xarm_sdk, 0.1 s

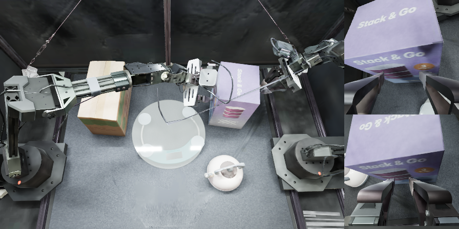R 225 -324 171, -14 70 -70, 93 -16 -34, 22. L 229 -146 165, 11 -73 -67, -94 15 -32, 53. Camera -171 8 851, 41 -2 -91, -3 -100 1
right.set_servo_cartesian([224.8, -323.6, 171.2, -154.4, -38.9, 63.6])
right.set_gripper_position(343)
left.set_servo_cartesian([228.7, -145.7, 165.1, -154.7, -41.7, -116.5])
left.set_gripper_position(850)

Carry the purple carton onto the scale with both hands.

right.set_servo_cartesian([225.1, -301.8, 173.8, -154.2, -39.6, 64.1])
right.set_gripper_position(357)
left.set_servo_cartesian([213.2, -164.8, 163.3, -155.3, -40.7, -117.1])
